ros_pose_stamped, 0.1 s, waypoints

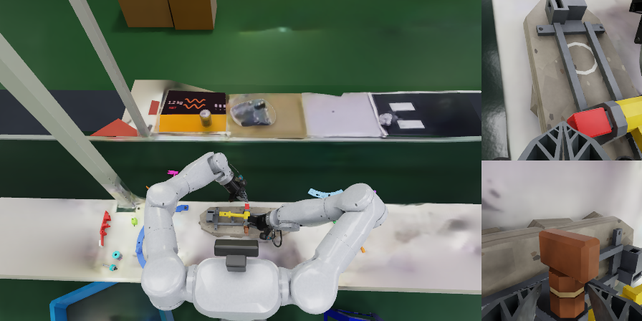R 305 -23 89, 13 67 -73, 0 74 67, 34. L 419 -9 93, -32 -56 -76, -94 24 23, 0. Camera -124 -32 1317, 53 4 -85, 3 -100 -2
right_pose: {position: {x: 0.3054, y: -0.0226, z: 0.0893}, orientation: {x: 0.022, y: 0.931, z: 0.359, w: 0.059}}
right_gripper: {position: 0.0335}
left_pose: {position: {x: 0.4194, y: -0.0093, z: 0.0925}, orientation: {x: 0.606, y: -0.717, z: 0.117, w: 0.325}}
left_gripper: {position: 0.0000}

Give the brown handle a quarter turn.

right_pose: {position: {x: 0.3057, y: -0.0188, z: 0.0877}, orientation: {x: 0.021, y: 0.930, z: 0.361, w: 0.059}}
right_gripper: {position: 0.0336}
left_pose: {position: {x: 0.4194, y: -0.0102, z: 0.0926}, orientation: {x: 0.607, y: -0.717, z: 0.114, w: 0.323}}
